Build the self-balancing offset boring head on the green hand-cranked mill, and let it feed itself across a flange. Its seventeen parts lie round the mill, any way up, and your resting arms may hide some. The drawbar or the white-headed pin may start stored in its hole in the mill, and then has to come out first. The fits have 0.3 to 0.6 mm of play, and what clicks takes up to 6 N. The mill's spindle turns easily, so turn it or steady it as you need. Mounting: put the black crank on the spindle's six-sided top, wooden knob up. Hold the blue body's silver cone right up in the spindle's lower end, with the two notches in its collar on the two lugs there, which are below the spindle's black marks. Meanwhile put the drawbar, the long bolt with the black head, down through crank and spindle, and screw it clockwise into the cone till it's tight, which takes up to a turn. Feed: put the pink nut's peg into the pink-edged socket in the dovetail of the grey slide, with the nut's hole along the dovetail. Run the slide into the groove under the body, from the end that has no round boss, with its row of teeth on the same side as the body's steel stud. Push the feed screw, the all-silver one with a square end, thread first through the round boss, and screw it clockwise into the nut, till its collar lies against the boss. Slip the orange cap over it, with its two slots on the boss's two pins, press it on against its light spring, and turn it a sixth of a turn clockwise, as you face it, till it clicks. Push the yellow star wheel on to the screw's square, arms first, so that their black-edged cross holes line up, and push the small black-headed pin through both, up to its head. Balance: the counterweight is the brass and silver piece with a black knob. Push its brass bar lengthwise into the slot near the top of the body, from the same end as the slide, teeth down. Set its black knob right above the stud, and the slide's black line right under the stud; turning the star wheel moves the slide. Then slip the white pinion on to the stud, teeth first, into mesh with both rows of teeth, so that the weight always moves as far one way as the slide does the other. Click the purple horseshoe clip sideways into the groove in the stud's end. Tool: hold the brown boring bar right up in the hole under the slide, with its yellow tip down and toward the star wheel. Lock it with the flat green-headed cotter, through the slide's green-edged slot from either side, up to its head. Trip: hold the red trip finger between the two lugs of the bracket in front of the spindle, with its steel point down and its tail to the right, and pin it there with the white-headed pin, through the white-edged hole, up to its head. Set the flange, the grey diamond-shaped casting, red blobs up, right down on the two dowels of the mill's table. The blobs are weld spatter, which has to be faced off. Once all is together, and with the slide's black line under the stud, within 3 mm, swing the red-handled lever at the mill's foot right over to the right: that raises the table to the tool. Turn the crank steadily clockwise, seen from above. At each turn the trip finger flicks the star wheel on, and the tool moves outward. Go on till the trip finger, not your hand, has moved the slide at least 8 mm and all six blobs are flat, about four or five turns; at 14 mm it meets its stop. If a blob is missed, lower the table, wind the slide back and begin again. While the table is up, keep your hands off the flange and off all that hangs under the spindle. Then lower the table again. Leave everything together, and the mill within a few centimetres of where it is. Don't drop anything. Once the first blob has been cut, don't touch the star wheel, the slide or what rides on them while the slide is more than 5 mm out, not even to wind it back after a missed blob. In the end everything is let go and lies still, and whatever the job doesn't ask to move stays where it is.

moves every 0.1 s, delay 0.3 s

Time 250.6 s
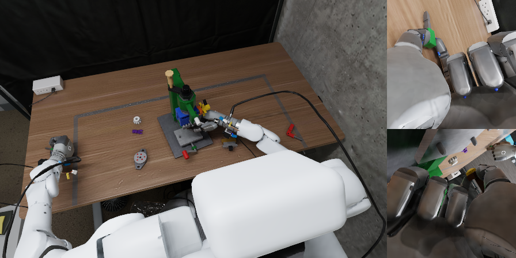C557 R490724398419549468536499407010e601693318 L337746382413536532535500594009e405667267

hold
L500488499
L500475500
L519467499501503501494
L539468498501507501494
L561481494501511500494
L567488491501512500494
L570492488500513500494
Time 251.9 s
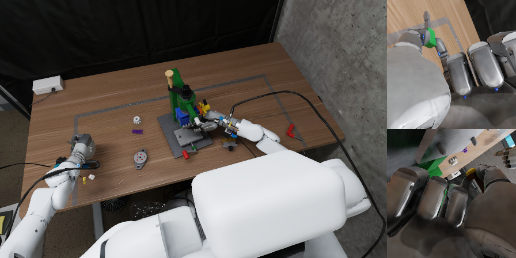C557 R490724398419549468536499407010e601693318 L376729378422533553556498583009e400650248

L569489488501513500494e507501480
L570490489501512500494e510510478
L569489491501511499494
L568487494502511499494
L569489495501511499494e506511494
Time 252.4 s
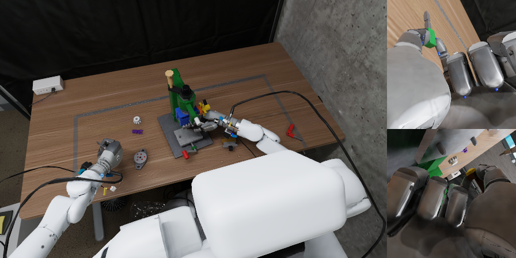C557 R490724398419549468536499407010e601693318 L410725371435531569573497569009e402647239

L571491495501510500494e507517496
L572489498502509499494
L572488500502509499494
L572491501501510499494
L572490502501509500494e510535515
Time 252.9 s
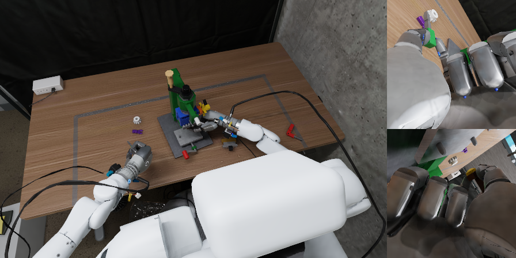C557 R490724398419549468536499407010e601693318 L442720369448529580583496556009e406654237

L572489504501508500494e516543517
L574488505502508498494
L573488507502508498494
L572490506501508499494
L557490510501506499494
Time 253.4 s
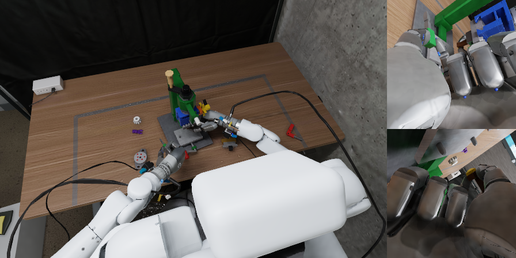C557 R490724398419549468536499407010e601693318 L475717370459528587590496544009e411668244

L542492514501505499494
L516495519
L499498522
L493500515
L495499508e496497506
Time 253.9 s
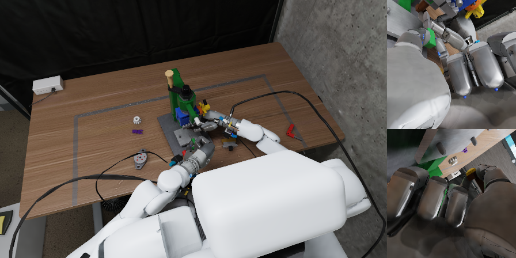C557 R490724398419549468536499407010e601693318 L499714375467528590593495535009e420683256

L499499502
L499500501
hold
hold
L497500503502501499494
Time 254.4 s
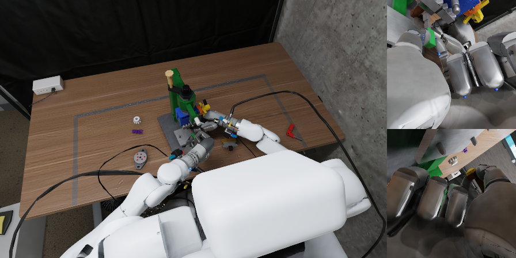C557 R490724398419549468536499407010e601693318 L497713378467527590593495536009e420684260

L495500505504502497494
L494503504503501497494
L494504504502501498494
L495502505502501498494
L494501506
L494501507
